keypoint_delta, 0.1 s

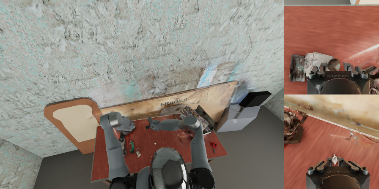R 14 1269 687, -26 87 42, 85 0 53, 16. L -270 1225 513, -40 92 -7, -15 0 99, 48. Camera 1293, -2 72 69, 100 3 0

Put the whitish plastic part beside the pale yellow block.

R500472501512500509485500492 L500500500499500505501500496
